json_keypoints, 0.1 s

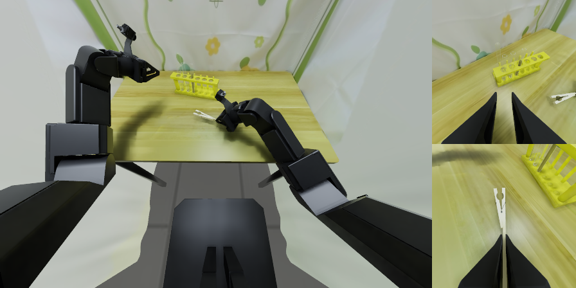R 555 11 32, 37 63 -68, 87 -50 1, 6. L 694 262 155, 67 -52 -53, -61 -79 0, 26. Base. Camera 217 26 426, 49 -1 -87, 0 -100 1
{"right": {"points": [510.1, -64.6, 113.6, 543.8, 17.7, 32.0, 565.9, 4.9, 32.3]}, "left": {"points": [614.3, 324.1, 219.4, 680.3, 243.6, 155.4, 708.3, 279.9, 155.2]}, "base": [0.0, 0.0, 0.000]}

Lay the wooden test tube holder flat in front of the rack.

{"right": {"points": [510.2, -63.9, 112.5, 546.1, 16.9, 30.8, 563.4, 6.9, 30.9]}, "left": {"points": [614.2, 324.1, 219.5, 680.0, 243.3, 155.6, 708.7, 280.3, 155.5]}, "base": [-0.1, 0.0, 0.000]}
